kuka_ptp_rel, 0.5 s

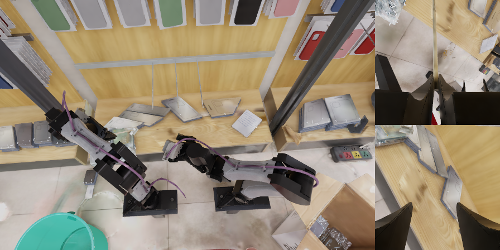R joints 63 64 19 28 18 -32, 211 71 423, 68 67 -29, 68 -45 58, 59. L joints 50 87 78 -75 33 3, 226 322 481, 48 -27 -84, 58 -63 53, 5. Camera -180 24 1282, 48 0 -88, -5 -100 -2

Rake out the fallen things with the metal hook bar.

R: GRIP(59.4)
L: PTP_REL {A1 -9.77, A2 0.79, A3 -4.12, A4 -1.63, A5 2.14, A6 -11.72}
L: GRIP(0.0)
